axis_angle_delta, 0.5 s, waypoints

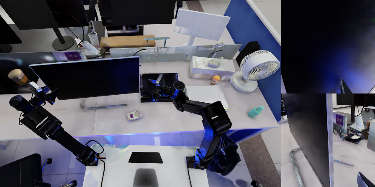R 384 -3 211, 36 93 -2, 93 -36 -7, 86. L 354 538 219, 83 -56 -3, -56 -83 2, 46. Camera -129 20 957, 52 2 -85, 3 -100 -1

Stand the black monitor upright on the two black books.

right position: 1.9 4.2 -0.1; rotation: -0.29 -0.48 0.83 2.1; gripper: 8.7
left position: 0.1 -0.3 -0.5; rotation: -0.80 0.49 -0.36 1.7; gripper: 0.1
